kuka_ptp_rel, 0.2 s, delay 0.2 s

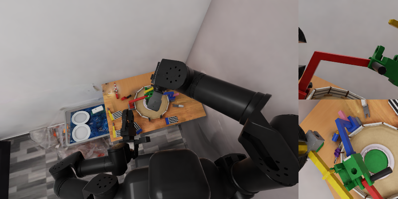R joints 15 -175 -35 -103 -44 -9 57, 453 -55 266, 34 -17 -93, 47 88 1, 18. L joints -31 62 -77 -160 22 74 73, 371 156 112, 100 -8 1, -3 -43 -90, 33. Camera 163 52 908, 31 -4 -95, -15 -99 -1

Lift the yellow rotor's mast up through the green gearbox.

R: PTP_REL {A1 -5.76, A2 -1.22, A3 7.32, A4 -7.79, A5 0.70, A6 -6.39, A7 -6.57}
R: GRIP(0.0)
L: GRIP(33.5)
